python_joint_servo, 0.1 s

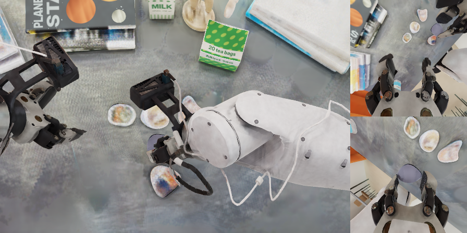R joints -32 -58 15 -112 -10 43 66, 286 23 113, -2 42 -91, 47 -80 -38, 60. L joints 12 -16 -6 -124 3 -5 -55, 336 186 202, 16 -43 -89, -78 -60 16, 70. Camera 222 6 913, 15 0 -99, -3 -100 0
right.servo_j([-0.564, -1.010, 0.258, -1.950, -0.177, 0.751, 1.155])
right.gripper.move(0.060)
left.servo_j([0.202, -0.272, -0.098, -2.166, 0.054, -0.081, -0.959])
left.gripper.move(0.070)

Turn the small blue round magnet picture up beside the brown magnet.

right.servo_j([-0.666, -0.945, 0.388, -1.973, -0.060, 0.703, 1.086])
right.gripper.move(0.046)
left.servo_j([0.246, -0.206, -0.095, -2.159, 0.045, -0.232, -0.795])
left.gripper.move(0.071)
